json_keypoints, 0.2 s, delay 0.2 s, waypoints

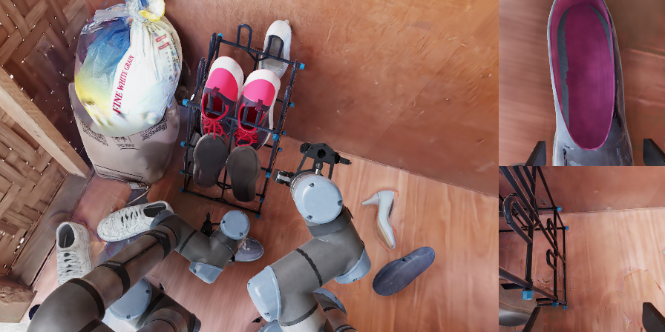R 379 -133 427, 49 -1 -87, -2 -100 0, 88. L 245 -6 47, 2 0 -100, 97 24 2, 87. Camera 3 -14 1227, 42 2 -91, 28 -95 11
{"right": {"points": [320.1, -131.4, 532.3, 379.7, -78.9, 427.4, 377.5, -186.4, 427.5]}, "left": {"points": [242.3, -5.7, 166.9, 296.9, 6.5, 48.0, 193.0, -18.8, 45.8]}}

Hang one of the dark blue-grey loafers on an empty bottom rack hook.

{"left": {"points": [237.4, 15.3, 162.9, 290.8, 27.2, 43.4, 186.7, 2.7, 42.3]}}
